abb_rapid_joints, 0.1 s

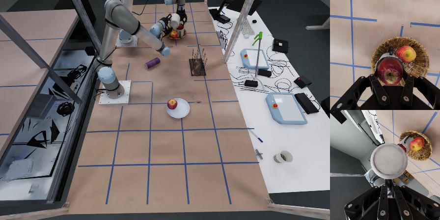R joints 121 -56 106 -221 -56 127, 482 242 306, 41 90 -11, -64 20 -74, 11. L joints -72 -110 -101 -58 90 101, 598 428 109, 1 0 -100, -99 -11 -1, 73. Camera 444 -1136 993, -2 51 -86, 100 -1 -3
T_ROB_R: MoveAbsJ [120.6,-55.7,105.9,-221.2,-55.6,126.6], vmax, fine, tool0;
T_ROB_R: g_MoveTo 11.3;
T_ROB_L: MoveAbsJ [-72.1,-110.1,-101.3,-57.9,90.3,101.5], vmax, fine, tool0;
T_ROB_L: g_MoveTo 73.3;

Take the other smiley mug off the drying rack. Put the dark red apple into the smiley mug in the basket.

T_ROB_R: MoveAbsJ [121.7,-52.8,103.8,-226.9,-54.4,134.4], vmax, fine, tool0;
T_ROB_R: g_MoveTo 0.0;
T_ROB_L: MoveAbsJ [-72.0,-109.1,-100.1,-60.6,90.2,101.6], vmax, fine, tool0;
T_ROB_L: g_MoveTo 85.8;
